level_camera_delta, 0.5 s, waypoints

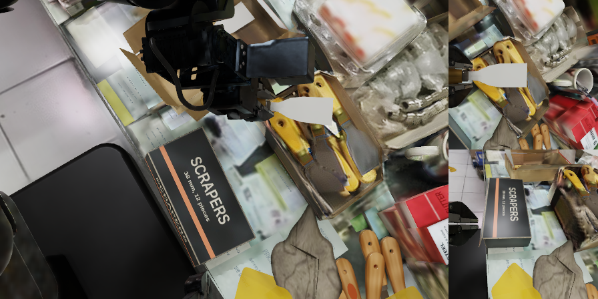R -37 821 -61, -1 79 61, 35 57 -74, 2. L 55 771 199, 47 88 -7, -9 -3 -100, 21. Camera 951, 0 99 17, 100 0 0

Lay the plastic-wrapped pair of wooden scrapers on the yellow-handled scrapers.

R500500500500500500501 L590510440502543508479
